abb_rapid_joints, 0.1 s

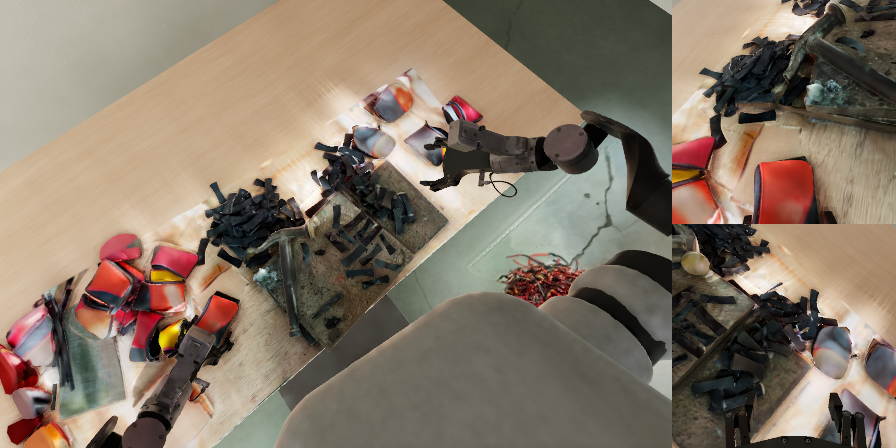R joints -70 55 46 -121 30 10 34, 316 -352 142, 62 42 -66, 70 -68 22, 70. L joints -45 80 99 -116 -36 3 3, 321 202 27, 50 -52 -69, -84 -48 -25, 70. Camera 132 19 834, 26 -19 -95, -59 -81 0
T_ROB_R: MoveAbsJ [-70.3,55.2,46.0,-120.6,30.3,9.9,33.9], vmax, fine, tool0;
T_ROB_R: g_MoveTo 69.6;
T_ROB_L: MoveAbsJ [-45.2,80.0,99.3,-115.5,-36.1,3.1,3.2], vmax, fine, tool0;
T_ROB_L: g_MoveTo 70.0;

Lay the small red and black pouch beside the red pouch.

T_ROB_R: g_MoveTo 70.2;
T_ROB_L: MoveAbsJ [-45.1,79.6,99.3,-115.5,-36.4,3.5,3.9], vmax, fine, tool0;
T_ROB_L: g_MoveTo 28.9;
